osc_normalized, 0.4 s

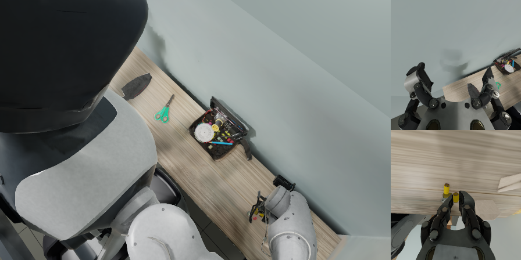R 273 -410 33, -1 0 -100, 13 -99 0, 13. L 353 448 356, 90 -37 -25, -38 -92 -1, 121. Camera 66 -265 994, 24 25 -94, 72 -69 0

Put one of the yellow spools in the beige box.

[-0.224, -0.400, 0.178, 0.004, -0.004, 0.007, 1.00, 0.000, 0.000, 0.000, 0.000, 0.000, 0.000, -1.00]
